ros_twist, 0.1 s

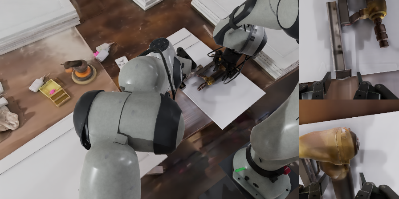R 397 -473 33, 0 20 -98, -100 2 0, 61. L 464 -275 30, -2 -34 -94, -100 4 1, 51. Camera 17 175 962, 42 -27 -87, -55 -84 0

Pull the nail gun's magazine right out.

right_twist: {linear: {x: 0.000, y: -0.002, z: 0.143}, angular: {x: 0.00, y: 0.00, z: 0.00}}
right_gripper: {position: 0.060}
left_twist: {linear: {x: 0.026, y: -0.039, z: 0.147}, angular: {x: 0.00, y: 0.00, z: 0.00}}
left_gripper: {position: 0.052}
